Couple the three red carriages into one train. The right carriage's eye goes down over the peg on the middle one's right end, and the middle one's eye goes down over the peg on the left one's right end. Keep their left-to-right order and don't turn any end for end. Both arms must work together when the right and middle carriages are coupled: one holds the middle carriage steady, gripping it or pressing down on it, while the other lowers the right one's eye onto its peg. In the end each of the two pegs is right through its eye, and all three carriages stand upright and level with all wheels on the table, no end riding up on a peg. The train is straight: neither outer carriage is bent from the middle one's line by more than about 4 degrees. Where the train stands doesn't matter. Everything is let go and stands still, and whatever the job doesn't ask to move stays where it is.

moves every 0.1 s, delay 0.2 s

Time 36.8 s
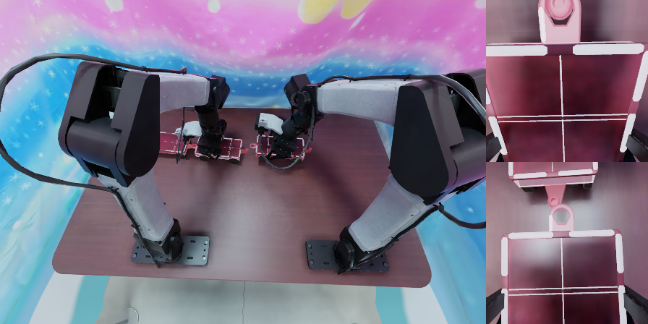C560 R518631337453588502515505599074 L473638340501600499510501599074

R495487499505498502490
R495486500505498502490
R495486501505499502490
R495486501505499502490
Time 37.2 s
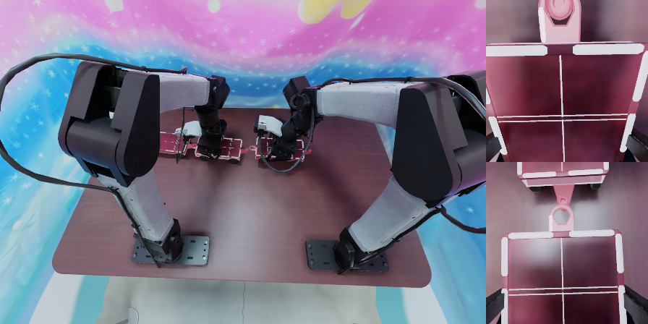C560 R517631335453588502514505599074 L473638340501600499510501599074

R495486500504499502490
R496488501504499502490
R498493501
R499497501
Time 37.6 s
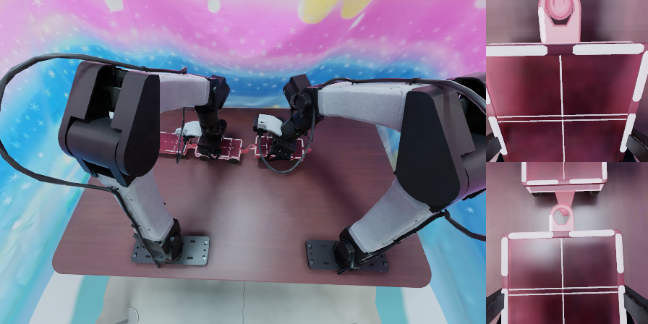C560 R516629335452588504513502599074 L473638340501600499510501599074

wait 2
R497504501
R496507501501501500490
R495510501
R496513501501501500490
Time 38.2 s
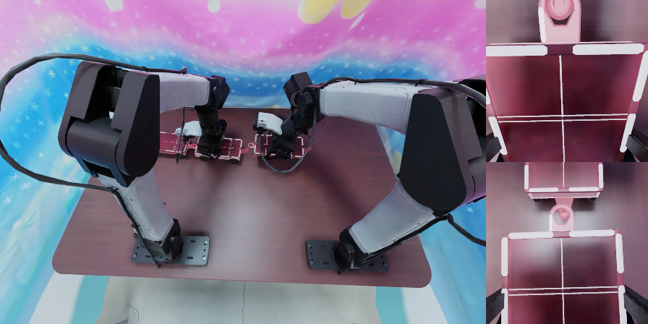C560 R516627336451587506513500599074 L473638340501600499510501599074

R496512503502502500490
R497513504502502500490
R496513504
R498510504
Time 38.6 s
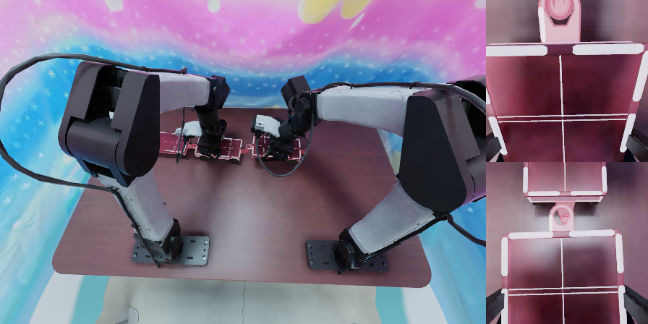C560 R514630335450586507513499599074 L473638340501600499510501599074

R500508504
R501509502
R502510501
R502510500
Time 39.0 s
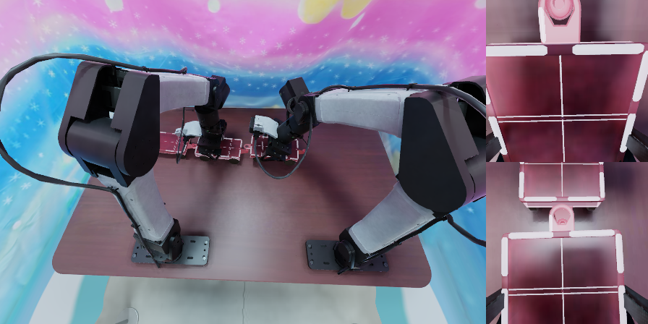C560 R513630336449586510513497599074 L473638340501600499510501599074

R502510500
R502510500
R502508500
R502505500
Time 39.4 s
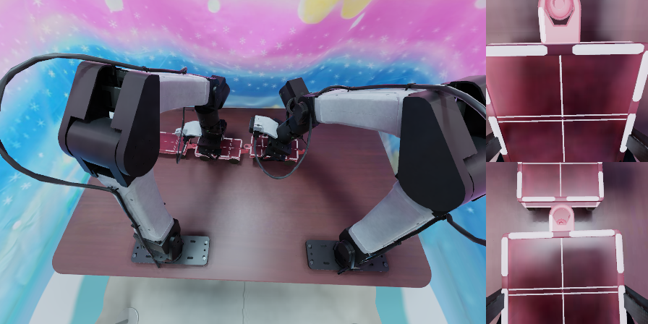C560 R513631336449586509514497599074 L473638340501600499510501599074

R502501501
hold
hold
hold
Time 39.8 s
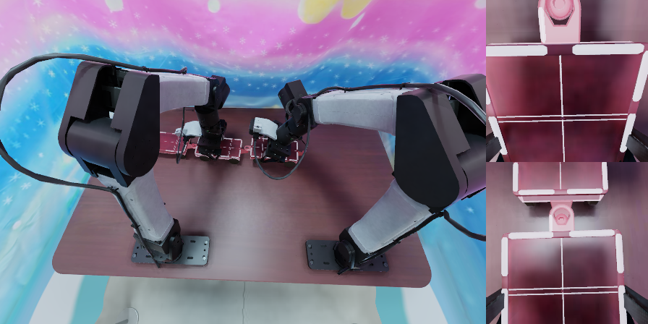C560 R513633336450586509514498599074 L473638340501600499510501599074

hold
R500502499
R501505499499500500490
R501505499
R501508498498500499490
R501509497497500499490
R501508498
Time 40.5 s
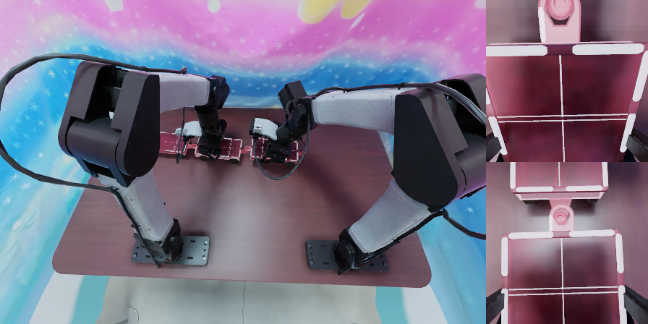C560 R513633336451587508514498599074 L473638340501600499510501599074

R501508498
R501508498498500499490
R501506498
R501505498
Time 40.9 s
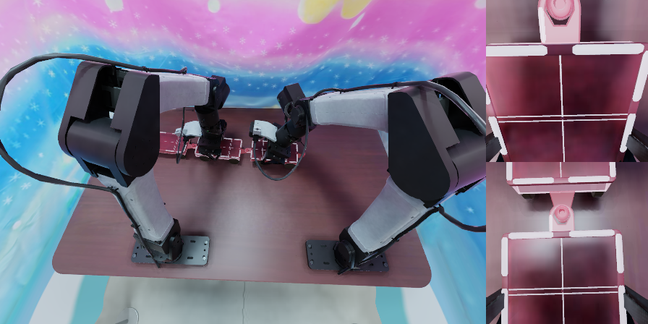C560 R514636336452587507514500599074 L473638340501600499510501599074

R501503498
R501502498
R501502498
R501502498
R501502498
R501502498
R501502498
R501501498
R501501498
R500501498
hold
R500501499499500500525 L500500500500500500525
R500501499499500500525 L500500500500500500525
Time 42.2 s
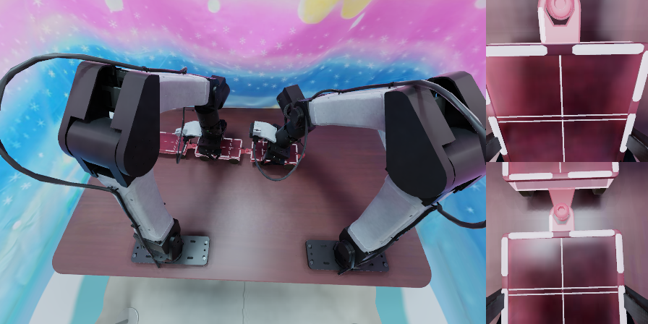C560 R514637336452587506514501599074 L473638340501600499510501599074

R500501499499500500518 L500500501500500500518
L502498507
L502498508503500499500
L503498508503500499500
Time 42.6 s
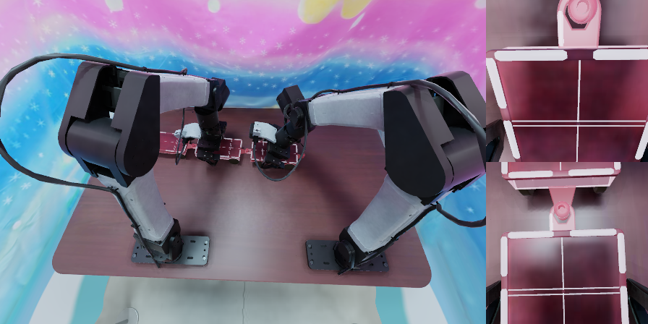C560 R514637336452588506514501599098 L472638338500600496510504599097

R501476500 L500474509503500499500
R502452500 L497451509503500499500
R505431502505500501500 L488432509507500499500
R507415505512500502500 L478423503509500500500
R514417501517500501500 L462428498512500501500
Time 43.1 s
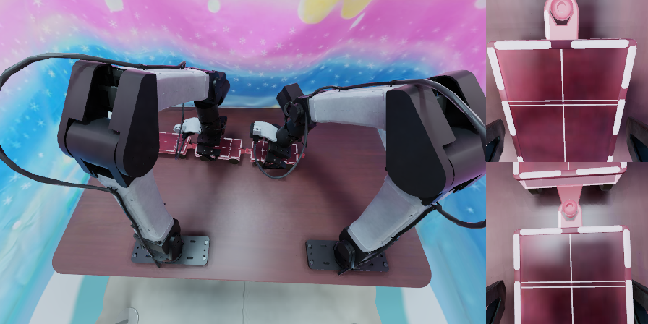C560 R514633335453588503514505599098 L473632341501600498510501599097

R520427498518500499500 L453435498514501502500
R518453499513500498500 L464460497509502502500
R512473501508500498500 L480478498505504503500
R506486503505500499500 L494493500502505502500
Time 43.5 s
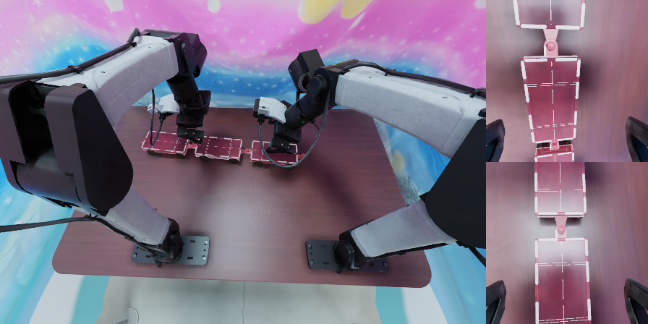C560 R516610334451586515515491598098 L463610342503599513506487599097

R504489505505500499500 L498497501501504502500
R503489506505499500500 L498497502502503502500
R503488506505499500500 L498497502
R502488506505500501500 L498497503
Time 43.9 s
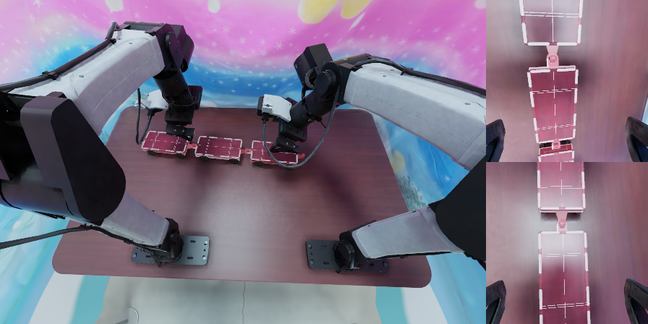C560 R518608333453587516514489598098 L459607342503599514508486599097

R501490505505500501500 L499497502
R500493502503500501500 L500497502
R500495502 L500497502
R499498502 L501497502
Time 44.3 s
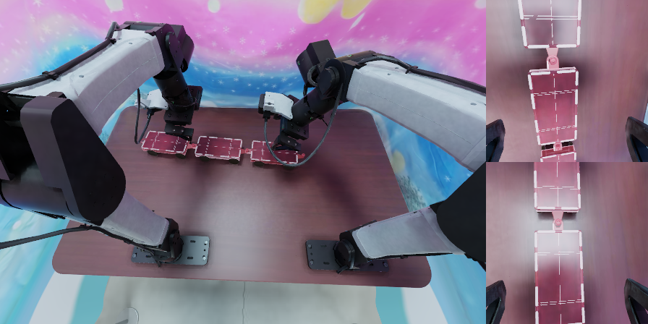C560 R519606334453586518514487598098 L459607342501599514510485598097

R499499502 L501497502
R499499502 L501498502
R499499502 L500498502
hold
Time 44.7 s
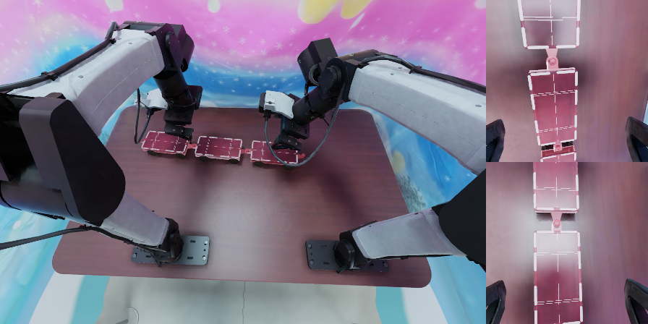C560 R519606334453586519514486598098 L459607342501599515510485598097

hold
hold
hold
hold
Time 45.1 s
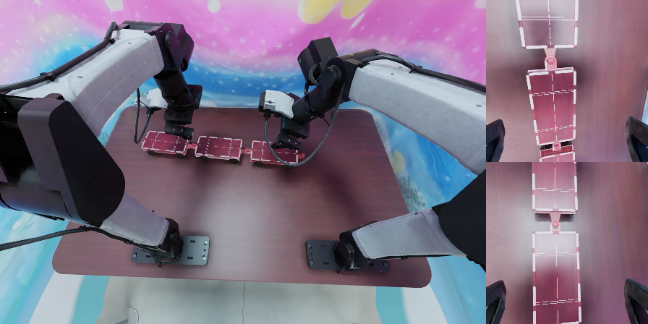C560 R519605335453586520514485598098 L459606342501599516510484598097

hold
hold
hold
hold
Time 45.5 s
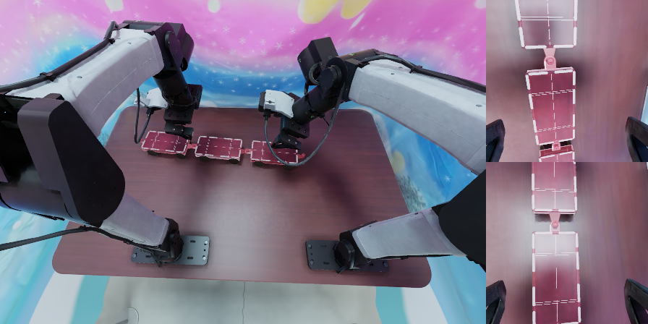C560 R519605335453586520514485598098 L459606342501599516510484598097

hold
hold
hold
hold
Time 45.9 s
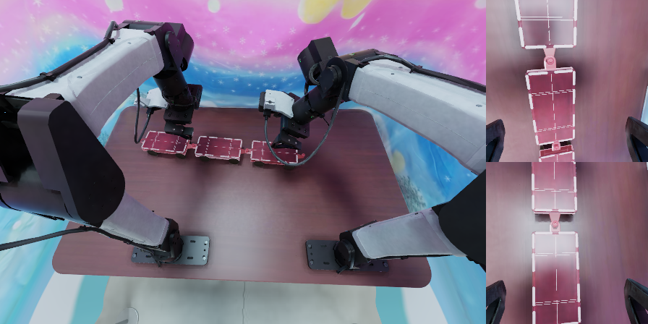C560 R519605335452586520514485598098 L459606342501599516510484598097

hold
hold
hold
hold
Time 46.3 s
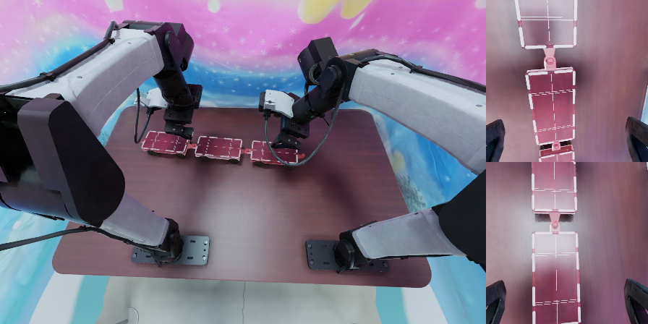C560 R519605335452586520514485598098 L459606342501599516510484598097

done
